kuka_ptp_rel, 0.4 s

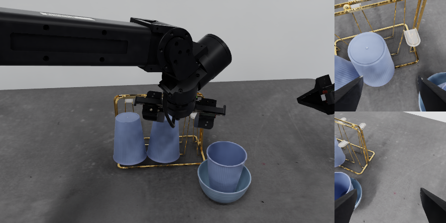R joints -21 42 55 -56 -36 -30, 232 -284 253, 75 33 -57, 41 -91 1, 74. L joints -59 105 93 -51 -29 -37, 296 -34 169, 61 -9 -79, -24 -97 -7, 63. Camera -199 37 482, 86 -8 -50, -9 -100 0

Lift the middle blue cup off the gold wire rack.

R: GRIP(73.2)
L: PTP_REL {A1 0.02, A2 -0.74, A3 -1.81, A4 0.91, A5 -3.65, A6 -2.64}
L: GRIP(72.3)
